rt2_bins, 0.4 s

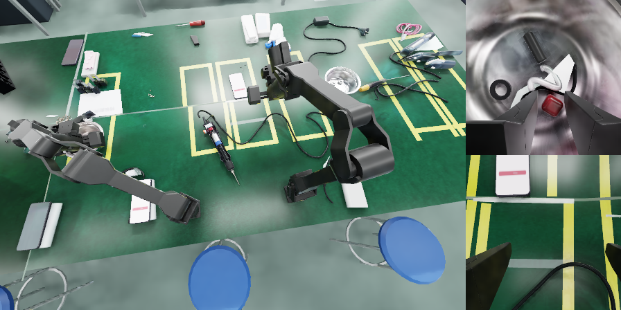R 375 -158 134, 50 1 -87, 2 -100 0, 86. L 333 612 18, 34 4 -94, 10 -100 -1, 24. Camera -39 39 659, 34 -4 -94, -15 -99 -1

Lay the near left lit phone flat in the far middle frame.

0 128 128 128 128 128 128 0 115 117 177 128 126 124 180
